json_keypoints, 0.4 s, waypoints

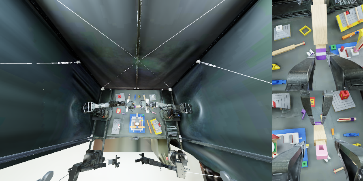R 44 -50 320, 10 71 -69, 99 -8 6, 51. L 55 24 253, -4 -86 -50, -100 8 -5, 18. Camera -180 15 1234, 43 -1 -90, 1 -100 1
{"right": {"points": [32.2, -135.9, 403.3, 9.1, -47.4, 317.8, 79.7, -53.2, 322.3]}, "left": {"points": [59.8, 127.9, 313.9, 36.3, 25.8, 252.5, 73.6, 22.9, 254.5]}}

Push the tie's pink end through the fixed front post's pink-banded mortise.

{"right": {"points": [37.6, -111.2, 370.0, 12.2, -21.5, 286.3, 84.2, -27.0, 289.7]}, "left": {"points": [59.8, 128.0, 314.1, 43.4, 25.3, 253.2, 66.5, 23.5, 254.4]}}
